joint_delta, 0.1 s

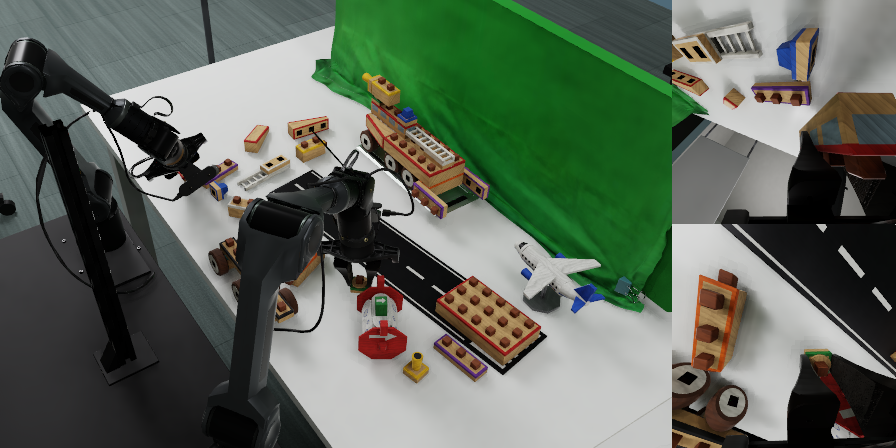R joints 32 115 -82 -3 59 -13, 341 -100 41, 7 -3 -100, 71 -70 7, 30. L joints -23 72 -20 55 51 25, 203 370 61, 34 57 -75, -93 6 -37, 31. Camera -192 -832 994, 41 62 -67, 84 -55 0

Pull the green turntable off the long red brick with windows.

R479508483549507461470 L512543566636498600469
